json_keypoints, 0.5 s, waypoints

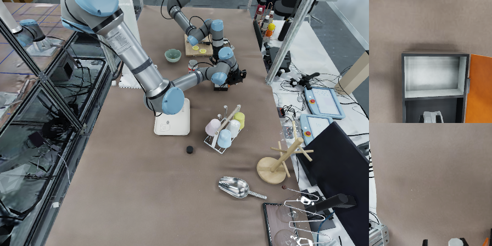R 721 -153 124, 45 25 -86, -88 -1 -47, 43. L 606 56 77, 18 -14 -97, 98 1 18, 16. Camera 413 -1138 1000, -3 58 -81, 100 6 0
{"right": {"points": [666.4, -182.5, 226.5, 748.9, -152.5, 138.8, 693.0, -152.9, 109.0]}, "left": {"points": [584.9, 72.8, 193.9, 623.9, 56.1, 80.2, 588.0, 55.8, 73.8]}}

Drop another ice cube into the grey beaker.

{"right": {"points": [666.5, -182.7, 226.5, 749.2, -152.7, 138.9, 693.1, -153.1, 108.9]}, "left": {"points": [584.8, 74.8, 334.7, 615.7, 58.1, 219.5, 596.0, 57.9, 216.0]}}
